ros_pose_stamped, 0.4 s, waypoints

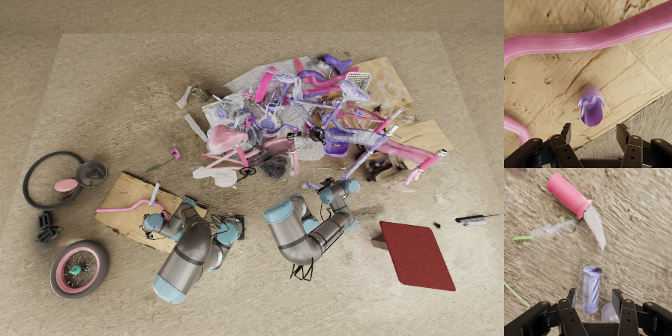R 252 -370 69, 13 16 -98, -78 62 0, 54. L 28 742 83, -15 55 -82, -97 -26 0, 65. Camera 94 113 1248, 25 -3 -97, -3 -100 2
right_pose: {position: {x: 0.2524, y: -0.3697, z: 0.0686}, orientation: {x: -0.433, y: 0.896, z: 0.043, w: 0.092}}
right_gripper: {position: 0.0537}
left_pose: {position: {x: 0.0285, y: 0.7420, z: 0.0826}, orientation: {x: -0.757, y: 0.580, z: 0.239, w: 0.182}}
left_gripper: {position: 0.0655}

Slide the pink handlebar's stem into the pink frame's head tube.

right_pose: {position: {x: 0.2507, y: -0.3740, z: 0.0669}, orientation: {x: -0.417, y: 0.903, z: 0.044, w: 0.095}}
right_gripper: {position: 0.0540}
left_pose: {position: {x: 0.0276, y: 0.7420, z: 0.0831}, orientation: {x: -0.757, y: 0.580, z: 0.240, w: 0.183}}
left_gripper: {position: 0.0660}
